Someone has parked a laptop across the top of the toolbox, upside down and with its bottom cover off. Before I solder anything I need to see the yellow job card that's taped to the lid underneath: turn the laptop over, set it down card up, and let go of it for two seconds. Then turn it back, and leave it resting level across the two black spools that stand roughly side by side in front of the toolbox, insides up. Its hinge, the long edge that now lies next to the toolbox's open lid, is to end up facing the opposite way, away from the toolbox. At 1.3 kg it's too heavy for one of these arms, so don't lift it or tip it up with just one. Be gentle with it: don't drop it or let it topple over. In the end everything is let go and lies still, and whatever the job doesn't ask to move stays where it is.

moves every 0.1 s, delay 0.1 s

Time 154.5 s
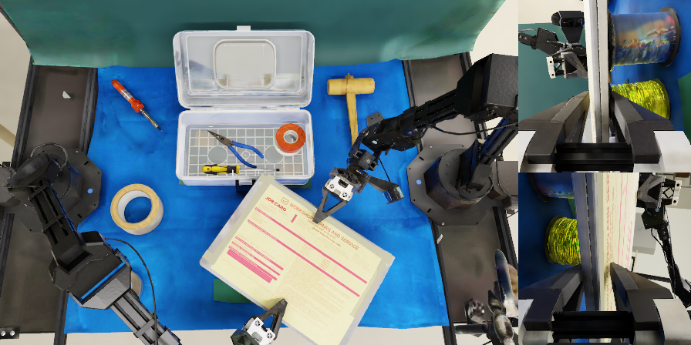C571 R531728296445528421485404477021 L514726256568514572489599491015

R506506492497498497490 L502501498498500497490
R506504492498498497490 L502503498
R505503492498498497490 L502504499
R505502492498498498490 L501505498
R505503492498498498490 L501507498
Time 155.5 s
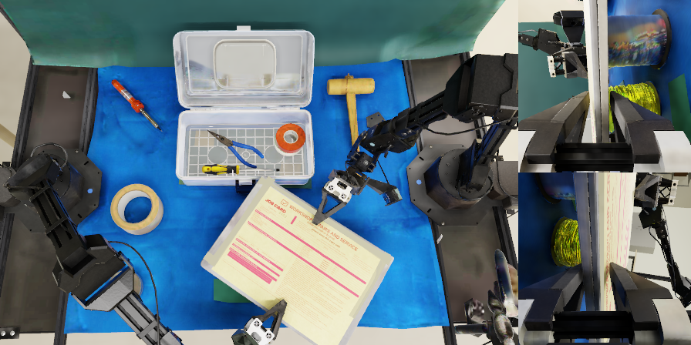C571 R531730296445527421485404478020 L514729256568513572491599491015

R506503492499498497490 L501505499
R506503492499498497490 L501504499
R505502492499498497490 L500505499
R505503492499498497490 L501504499
R505503492499498497490 L501505499
R505502492499498497490 L501504499
R505502492500498497490 L500505500
R505503492499498497490 L500504500
R505503492499498497534 L500504499499500500538
R506503493499498497534 L500504499499500500538
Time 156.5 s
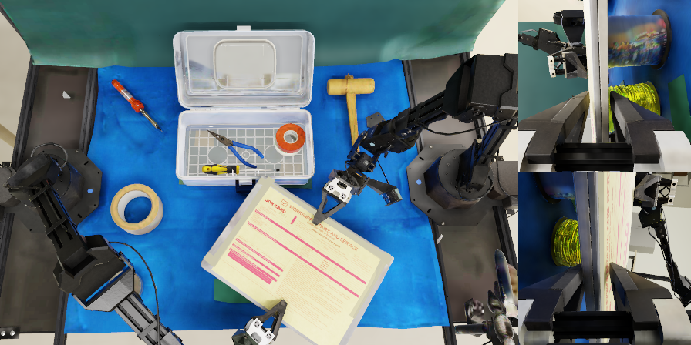C571 R531730296445527421485404478020 L514729256568512572491599491015

R505502494499498497527 L500503499500500499529
R501499501499500499507 L500496499500500498510
R500498504 L499494498
R500497505 L498495498
R505495513 L494494493
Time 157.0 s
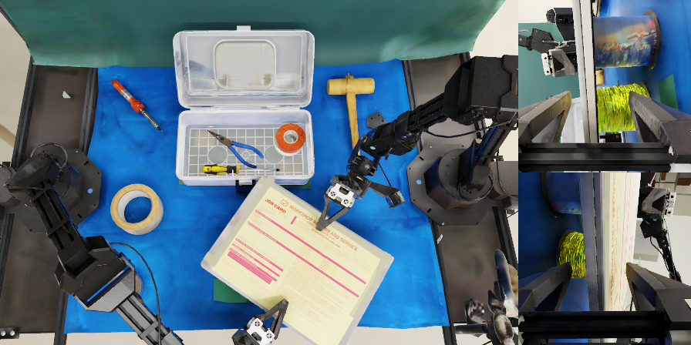C571 R533731293449529419483404477052 L514732256568514572490599490051

R511492520 L489494488
R512489525500505501500 L485492484
R512488523500507502500 L481494479
R510487518501511503500 L483493482500503500500
R508487514501515503500 L486493486500504501500
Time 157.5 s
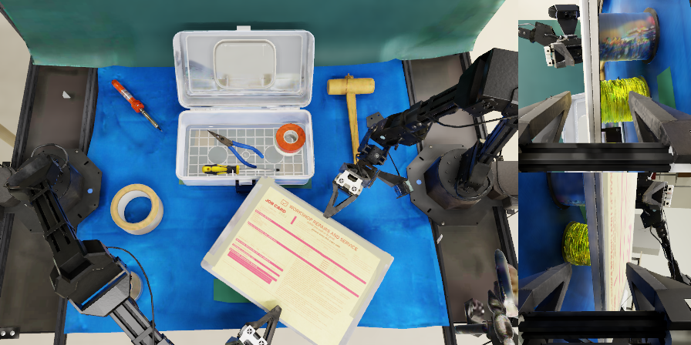C571 R538729300445528422481404479052 L510730252568514572491599490051

R507486511503521502500 L489493492499506501500
R507485510504526501500 L491487494497508501500
R508485505506528500500 L491483495497511501500
R508486500506527498500 L489482495497513502500
R507487498505523497500 L487480495498517502500
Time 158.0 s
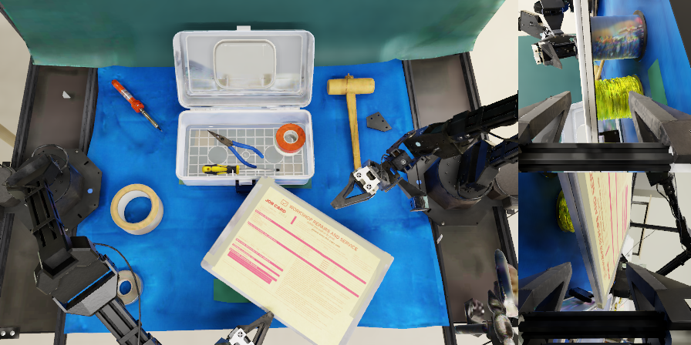C571 R541723304421532447475405480052 L507731250575517564486599490051

R506490498503521496500 L485481496498519503500
R504493499502517496500 L483479499498522504500
R503495498500514495500 L482479502499524504500
R502496499499511496500 L479477505500526504500
R500494498498510497500 L477478508501527504500
